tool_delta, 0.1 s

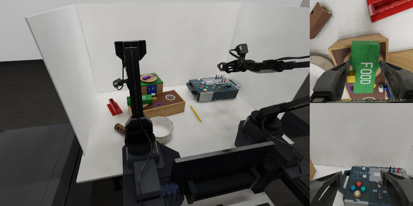R 415 347 860, -27 29 92, 96 1 28, 69. L -125 527 776, 0 100 2, -18 -2 98, 69. Camera 664, 0 59 81, 100 0 0

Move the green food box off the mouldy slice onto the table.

R500500500 L500499512501500500500
